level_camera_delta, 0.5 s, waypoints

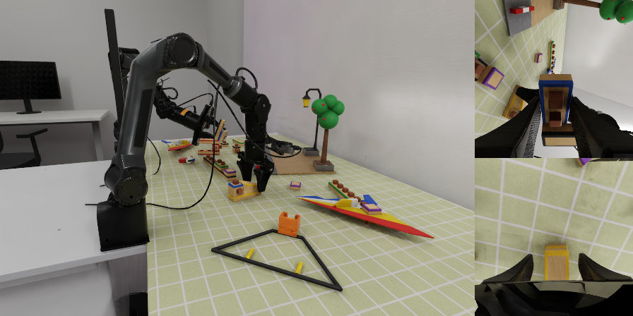R 51 287 712, 1 100 1, 55 0 -84, 62. L -58 171 875, 88 30 -37, 36 -93 10, 31. Camera 319, 0 28 96, 100 -1 0

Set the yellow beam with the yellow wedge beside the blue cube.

R501515500500500500501 L500500500500500500469
